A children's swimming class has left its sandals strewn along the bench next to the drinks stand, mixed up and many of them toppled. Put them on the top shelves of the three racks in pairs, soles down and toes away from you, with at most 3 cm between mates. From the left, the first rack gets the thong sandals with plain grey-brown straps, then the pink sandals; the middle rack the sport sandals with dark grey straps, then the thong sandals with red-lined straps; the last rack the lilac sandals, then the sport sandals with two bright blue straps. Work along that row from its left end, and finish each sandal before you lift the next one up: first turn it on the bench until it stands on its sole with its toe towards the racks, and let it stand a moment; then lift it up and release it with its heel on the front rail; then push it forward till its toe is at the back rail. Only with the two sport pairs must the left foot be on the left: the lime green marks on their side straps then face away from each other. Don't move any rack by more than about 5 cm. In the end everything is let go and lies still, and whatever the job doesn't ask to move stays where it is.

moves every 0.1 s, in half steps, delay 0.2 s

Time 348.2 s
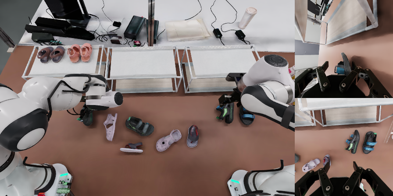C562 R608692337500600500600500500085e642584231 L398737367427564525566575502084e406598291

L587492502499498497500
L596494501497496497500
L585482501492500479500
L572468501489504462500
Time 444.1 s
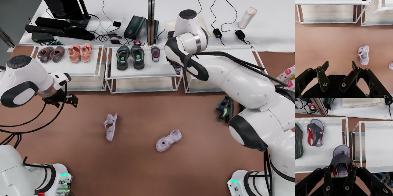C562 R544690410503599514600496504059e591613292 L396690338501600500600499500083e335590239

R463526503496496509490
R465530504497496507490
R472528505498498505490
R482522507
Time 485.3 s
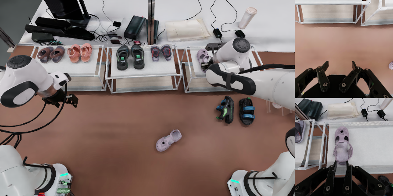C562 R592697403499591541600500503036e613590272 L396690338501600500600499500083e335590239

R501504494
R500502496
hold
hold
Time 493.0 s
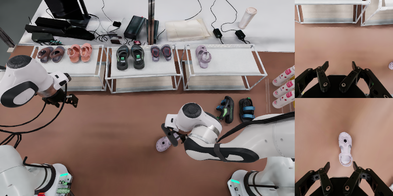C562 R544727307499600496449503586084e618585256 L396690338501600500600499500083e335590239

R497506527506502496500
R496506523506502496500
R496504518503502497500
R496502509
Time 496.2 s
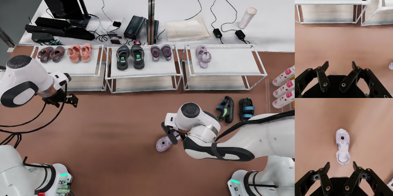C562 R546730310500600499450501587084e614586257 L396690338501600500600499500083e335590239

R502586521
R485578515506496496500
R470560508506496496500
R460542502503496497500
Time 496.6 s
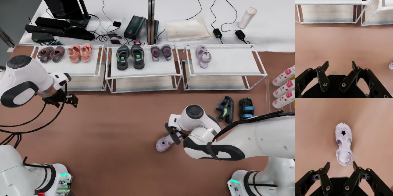C562 R549739310499600498451501587084e608587257 L396690338501600500600499500083e335590239

R462532501503496497500
R468526503
R475524502
R482524507
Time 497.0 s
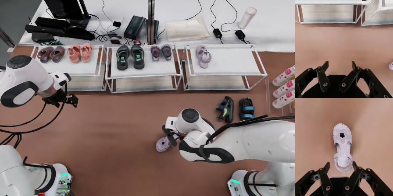C562 R545742309499600499451500587084e603589257 L396690338501600500600499500083e335590239

R487522510
R489522510
R489522510502498496460
R489522510502498496460
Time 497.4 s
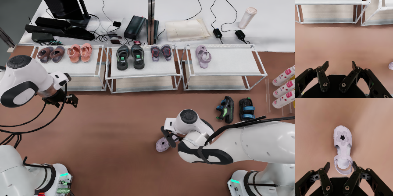C562 R544742309499600499450500587084e602590257 L396690338501600500600499500083e335590239

R491522511502498496460
R502524501500496496460e473512501
R505524502500496496460
R505524504500496496460
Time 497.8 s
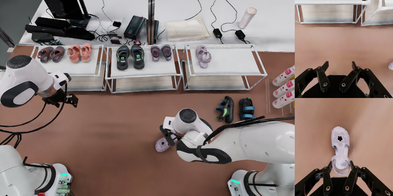C562 R542741310498600500451499587067e602590257 L396690338501600500600499500083e335590239

R505524504
R505524504
R505524504
R505524504
R505518504
R505512504
R504498502500502496490
R504486502500508496490
R502482496500532496490
R500480491500552496490
R498482486502570496490
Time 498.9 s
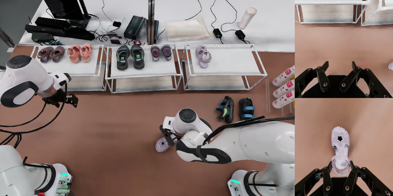C562 R542741310499600499456500590067e602590256 L396690338501600500600499500083e335590239

R497484483502580496490
R499486482502586496490
R499486482501588498490
R500486485501590498490
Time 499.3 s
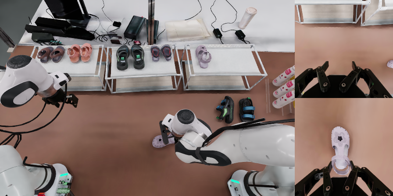C562 R541740307499600500494500600067e601590255 L396690338501600500600499500083e335590239

R501488483499590497490
R500488480498592499490
R498490479498592499490
R497490477497594501490
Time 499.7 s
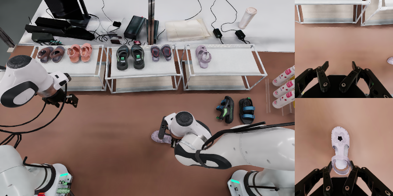C562 R540740304501600501540499592067e601590254 L396690338501600500600499500083e335590239

R495490476497594501490e518492499
R498492475497594501490e519492502
R498492475497594501490
R500492476499592502490
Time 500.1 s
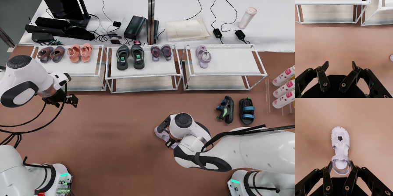C562 R538740302501600501578499562067e601590252 L396690338501600500600499500083e335590239

R501490474499590502490
R501496474498578504490
R502500477498566504490
R503506484498544504490
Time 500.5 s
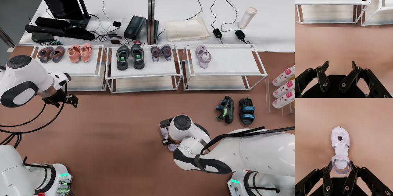C562 R537740299502600501598498521067e601590252 L396690338501600500600499500083e335590239

R506514492500526504490
R507516499501514503490
R508518501502508501490
R511518500
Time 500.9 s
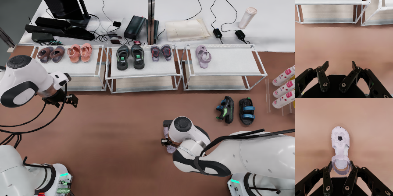C562 R536741297500600499600500503067e601590251 L396690338501600500600499500083e335590239

R513518501
R513518501503502499518
R513516501503502499518
R514516502503502499518
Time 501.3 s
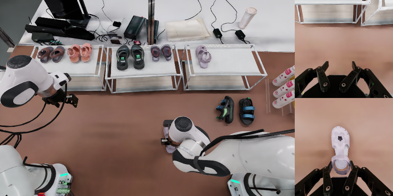C562 R536741297500600499600500502067e600590251 L396690338501600500600499500083e335590239

R512514503503500499513
R505508504
hold
R496496500
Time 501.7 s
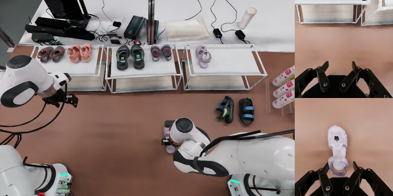C562 R538743297501600500600499501085e599590251 L396690338501600500600499500083e335590239

R496494500
R496494498
R496496498
R498496499
R498496499
R498496499
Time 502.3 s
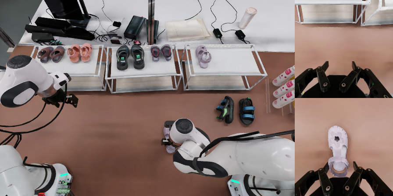C562 R538743297500600500600499501085e599590251 L396690338501600500600499500083e335590239

R498496499
R498496499
R498496499
R498496499
R498496499
R498496499
R500496500
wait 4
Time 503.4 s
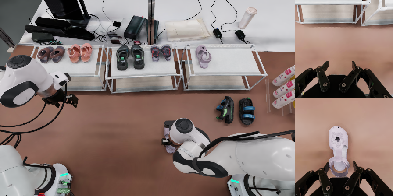C562 R537743297500600500600500501085e599590251 L396690338501600500600499500083e335590239

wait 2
R503500497
R502502496
R499504497
R496506498
R492508499498502499500
R492510499
R489512500
R491512500
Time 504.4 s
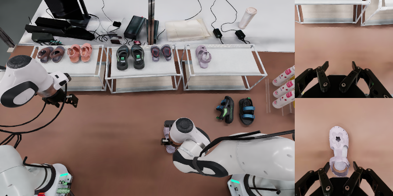C562 R537743297499600500600501501085e599590251 L396690338501600500600499500083e335590239

R490512502
R492510503502502496460
R493510506502502496460
R493510506502502496460
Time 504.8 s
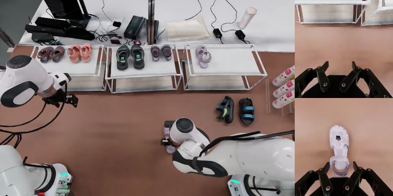C562 R536743296499600499600501501085e599590251 L396690338501600500600499500083e335590239

R496512505502502496460
R495512506502502496460
R495512506502502496460
R495512506
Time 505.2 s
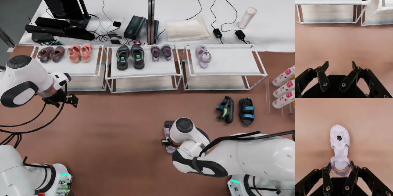C562 R536743296499600499600501501069e599590251 L396690338501600500600499500083e335590239

R495512506
R495512506
R495512506
R495504506
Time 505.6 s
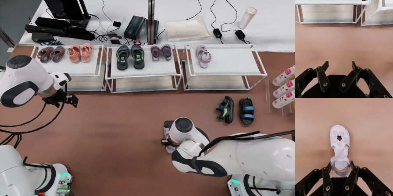C562 R536743296499600498600501501069e599590251 L396690338501600500600499500083e335590239

R495498506
R495474506
R495450506
R499406506
R503366503
R521340507
R539328511495502506490
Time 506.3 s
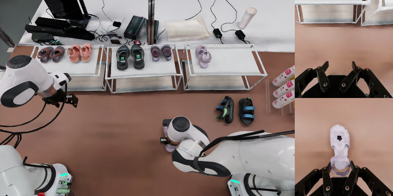C562 R535736299504600502600496501069e606588252 L396690338501600500600499500083e335590239

R568340528494502508490
R591356547496502509490
R615380571499502508490
R632398583499502506490e678518499
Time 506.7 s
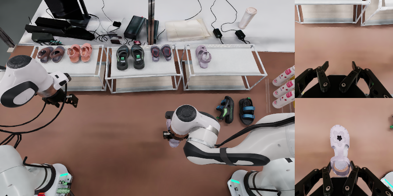C562 R541713303503600499600497501069e629584258 L396690338501600500600499500083e335590239

R641412587e659524481
R644418589502496505490
R644418589505496504490
R640414589505496504490
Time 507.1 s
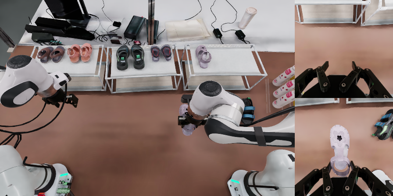C562 R560700316502600496600498498069e650586259 L396690338501600500600499500083e335590239

R637412594505496504490
R639410600505496502490e573524465
R640412602505496502490e554520467
R643412606506496501490
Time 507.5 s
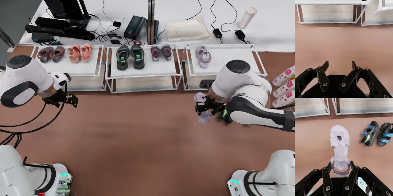C562 R580689329500600494600500499069e663589255 L396690338501600500600499500083e335590239

R643416608505496498490
R640418609506496496490
R626434615506496496490
R614450623507496494490
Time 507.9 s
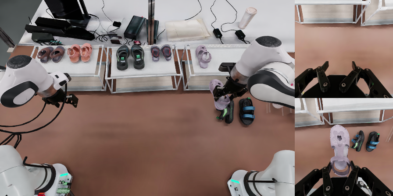C562 R600677344498600493600502500069e668591252 L396690338501600500600499500083e335590239

R589482638506498492490e417474553
R567506653505498489490e365464576
R534534649501498487490
R516528636506498483490
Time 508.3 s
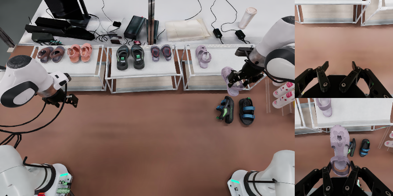C562 R615673360493599493600507500069e664590257 L396690338501600500600499500083e335590239

R511508628512500479490
R510502614514500478490
R507498588512500483490e495520561
R504524609507500494490e571556606
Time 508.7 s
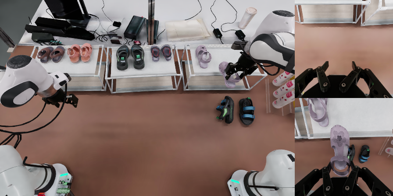C562 R617679376498600492600503501069e648587268 L396690338501600500600499500083e335590239

R512554635
R506572647499504506490
R497586648495504511490
R496576621495504511490
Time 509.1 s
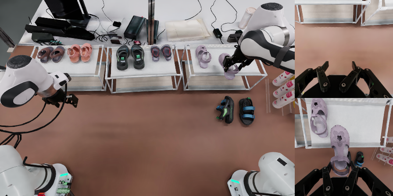C562 R618680390505600498600495503069e647592279 L396690338501600500600499500083e335590239

R499552596497506507490
R504520565499506502490
R508496545503506497490
R509484533505506494490
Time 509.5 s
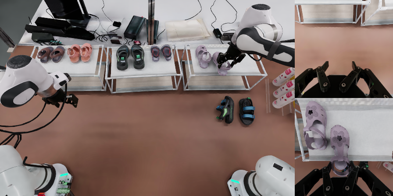C562 R616692402497600493600503503069e654603295 L396690338501600500600499500083e335590239

R510484526506504492490
R510488522506504492490
R512492523506504492490
R509494519504504495490
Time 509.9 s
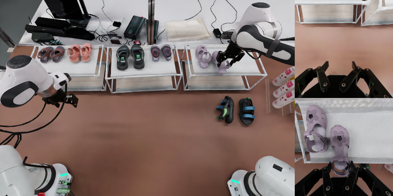C562 R616690404498600493600502503069e655606297 L396690338501600500600499500083e335590239

R503498512
R500500509
R498504505
R497504503
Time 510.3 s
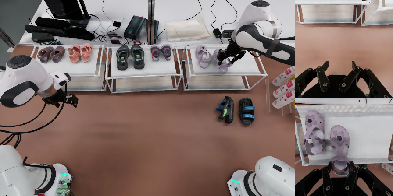C562 R618689406501600495600499501069e655606298 L396690338501600500600499500083e335590239

R496502500
hold
hold
R501496498
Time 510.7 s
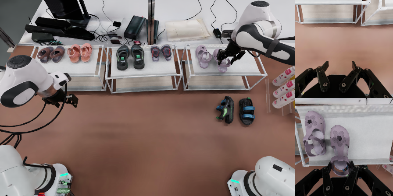C562 R617690407500600495600501501069e655607299 L396690338501600500600499500083e335590239

R502498496
R503498497
R503500497
R503500497
R503500497
R503500497
R503500497
R503500497
R503500497
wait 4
R497502497
R493506497
R484516497
R477522498
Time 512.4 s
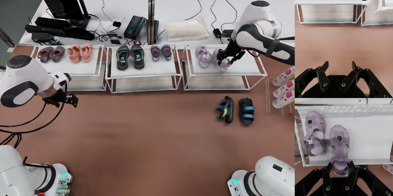C562 R617690406499600495600501501069e655607299 L396690338501600500600499500083e335590239

R478528501
R478532505
R483528510
R487524514
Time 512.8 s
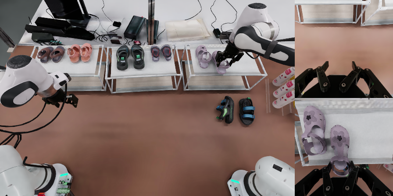C562 R616693404500600493600500501069e655607299 L396690338501600500600499500083e335590239

R489518515
R490514517
R492512518504502502516
R492512518504502502516
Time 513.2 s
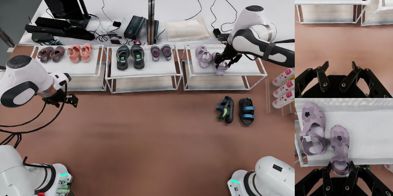C562 R615694404501600493600499502069e655607299 L396690338501600500600499500083e335590239

R492512518504502502516
R492512514504500502511
R493512510
R495508506
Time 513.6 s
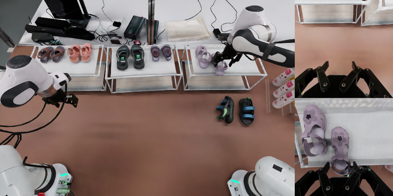C562 R614695405500600495600500501085e655607299 L396690338501600500600499500083e335590239

R498506504
hold
hold
R502496501
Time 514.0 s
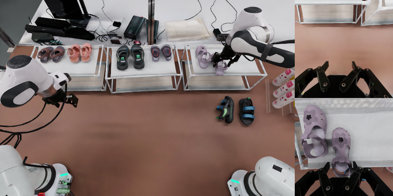C562 R614696406500600495600500501085e655608300 L396690338501600500600499500083e335590239

R500496500
R500494485506500501500
R500494470511500500500
R503492429524502500500
R510490389535502496500
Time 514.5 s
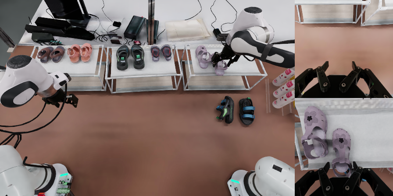C562 R613696407498600498600502501085e656606297 L396690338501600500600499500083e335590239

R518492372538502493500
R528508364534504487500e416374307
R538530386528506482491e404406347
R541546418523506484491
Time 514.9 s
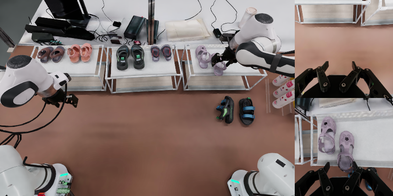C562 R608689400492597521600508503085e656596282 L396690338501600500600499500083e335590239

R538554445515508487475
R531554461511508494483
R524550471509508495468
R522548475509506495482
